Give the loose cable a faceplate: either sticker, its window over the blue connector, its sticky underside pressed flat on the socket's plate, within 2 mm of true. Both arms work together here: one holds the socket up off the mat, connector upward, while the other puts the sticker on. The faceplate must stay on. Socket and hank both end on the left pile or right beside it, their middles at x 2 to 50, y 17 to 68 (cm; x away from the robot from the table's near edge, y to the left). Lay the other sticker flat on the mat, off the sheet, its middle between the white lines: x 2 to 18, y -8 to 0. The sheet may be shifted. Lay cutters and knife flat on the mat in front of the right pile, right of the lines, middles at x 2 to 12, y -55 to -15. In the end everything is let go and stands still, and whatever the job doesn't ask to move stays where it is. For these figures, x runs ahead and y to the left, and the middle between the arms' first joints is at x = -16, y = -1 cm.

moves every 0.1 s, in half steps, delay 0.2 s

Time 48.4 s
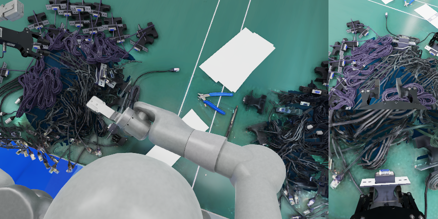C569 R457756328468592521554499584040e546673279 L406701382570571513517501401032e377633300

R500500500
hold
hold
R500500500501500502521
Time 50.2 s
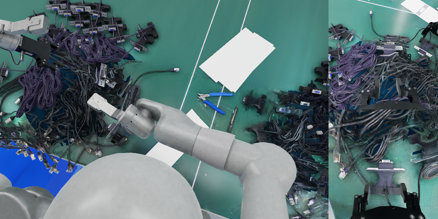C569 R461746327467592520553501585059e553669280 L421705371563577503500503400032e373632295

R532482512 L534508474502510504500
R538484518503498501507e529458507 L534510474502510505500
R549478522501496502507e537444506 L546516465502514510500
R571472539504498498505 L560514457502518510500
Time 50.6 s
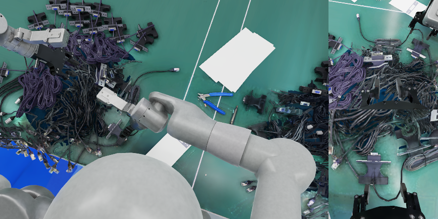C569 R467741329464591520551501586061e561662280 L430708365558581499491505401032e372631294

R545484524 L535508476501512506500
R545488522502498499500 L536508473501512506500
R552484523503496501500 L548516464502514510500e506506508
R570478535504498500500 L560516457502518510500e508504514
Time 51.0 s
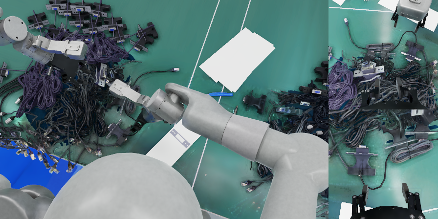C569 R479737335463591520549500587065e568654280 L440710358552585493480505402032e373631295

R544488520 L536510473500512504500
R546494519501500497505 L536510473501512506500
R555498522498498496505 L548514466502514510500
R574496533499498494500 L560516457503518512500
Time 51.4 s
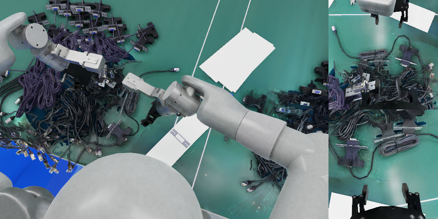C569 R486734338462590520547500588066e572649279 L447712352547588490472504404032e375631297

R545496522 L534512472501512506500
R545502522500500496500 L534512472501512506500
R555508522498498495500 L546518465502514510500
R572508530499498492500 L559518455503520512500
